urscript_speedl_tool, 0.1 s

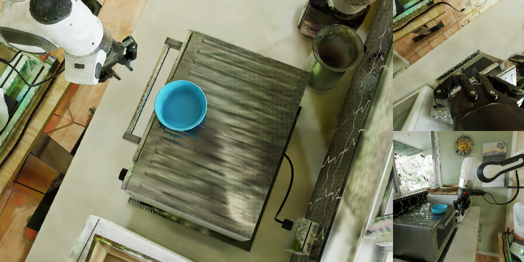R -174 1105 416, 21 98 3, 81 -19 56, 32. Camera 1372, 0 97 24, 100 0 0

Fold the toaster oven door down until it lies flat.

speedl(in_tool([0.013, 0.053, -0.007, -0.21, -0.15, 0.66]), a=5)
rq_move(164)
